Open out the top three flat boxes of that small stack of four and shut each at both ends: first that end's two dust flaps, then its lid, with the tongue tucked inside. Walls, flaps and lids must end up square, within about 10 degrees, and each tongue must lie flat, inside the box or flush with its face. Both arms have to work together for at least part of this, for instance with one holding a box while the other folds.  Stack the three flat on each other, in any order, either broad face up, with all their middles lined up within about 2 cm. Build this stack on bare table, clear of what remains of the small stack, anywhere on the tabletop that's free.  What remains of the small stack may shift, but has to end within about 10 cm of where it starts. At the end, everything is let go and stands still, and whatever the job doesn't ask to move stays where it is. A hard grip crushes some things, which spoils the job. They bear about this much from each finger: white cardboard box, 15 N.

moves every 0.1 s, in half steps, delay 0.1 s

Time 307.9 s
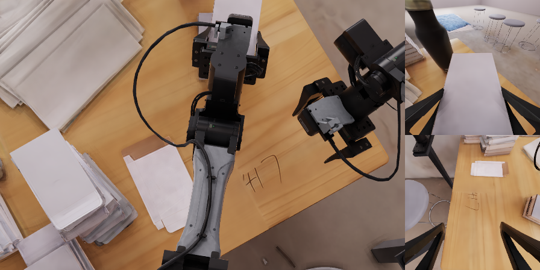C578 R549783313445574462447504585098 L515784364508547588600499491086

R494500495495500506500 L473602494482478505500
R494500495496500504500 L485616484478488506500
R494502495 L491620480476494505500
R497502494 L495604479479496505500
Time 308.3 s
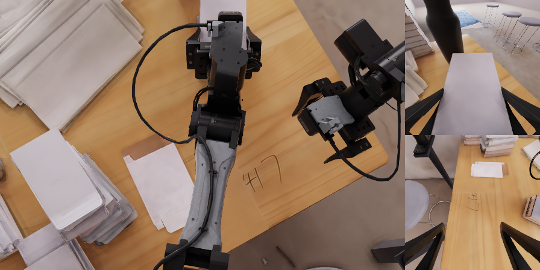C578 R549783313444574462447504585098 L512789365501549587600500499086

R497502494 L497588480480498503500
R497502494 L497574483483498503500
R500504494 L498566484486498503500
R500504494 L498564484486498503500
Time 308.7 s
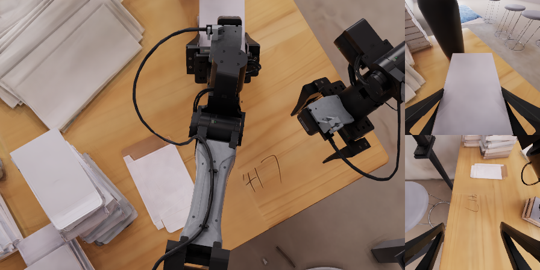C578 R548782313443572461447503585098 L511794364500552585600500500086

R501506496 L498562484486498503500
R503506494 L498562484486498503500
R503506497 L498558487489498503500
R501504499 L500540492493498502500
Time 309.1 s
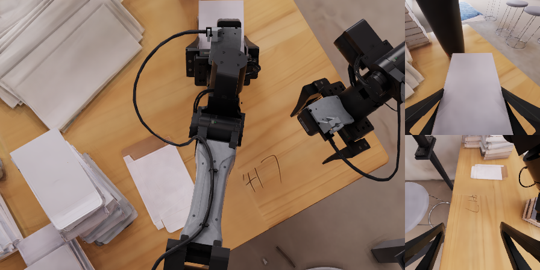C578 R548783312443572461447504585098 L511800363499556583600501500086

L501518496
L503496500
L503492500
L503492500
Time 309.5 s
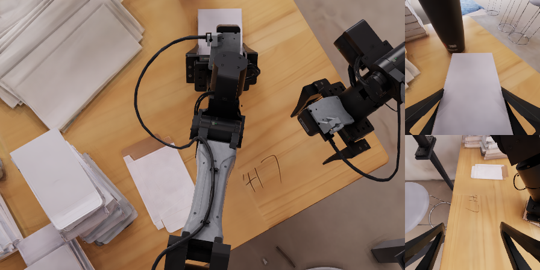C578 R548783312443572461447504585098 L511803362498557582600502501086

L503490500
L501490501
L501490501
L501492501
L501490501
L501492501
L501492501
L501492501500502500514
